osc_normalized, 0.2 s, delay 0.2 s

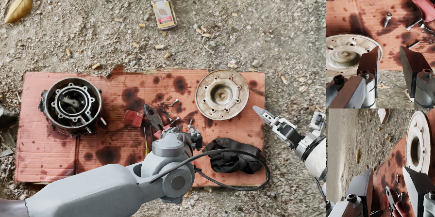R 368 -225 135, 69 63 -35, -9 -41 -91, 31. L 345 -59 88, 47 -18 -86, 12 98 -14, 21. Camera 108 5 1192, 25 -1 -97, -3 -100 0

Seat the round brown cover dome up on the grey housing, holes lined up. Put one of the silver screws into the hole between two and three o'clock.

[0.005, 0.008, -0.010, 0.022, 0.009, 0.001, 0.40, 0.003, -0.006, -0.038, 0.049, 0.000, -0.089, 0.60]
